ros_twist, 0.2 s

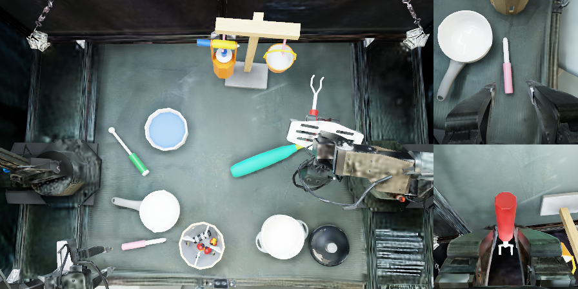R 133 -221 181, 46 -6 -89, 19 98 3, 18. L -213 281 133, 10 -59 -80, -98 -18 1, 36. Camera -3 -5 843, 11 3 -99, 1 -100 -3

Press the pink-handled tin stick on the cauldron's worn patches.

right_twist: {linear: {x: 0.060, y: 0.002, z: -0.117}, angular: {x: -0.01, y: -0.20, z: -0.06}}
right_gripper: {position: 0.000}
left_twist: {linear: {x: 0.000, y: 0.000, z: 0.000}, angular: {x: 0.00, y: 0.00, z: 0.00}}
left_gripper: {position: 0.036}
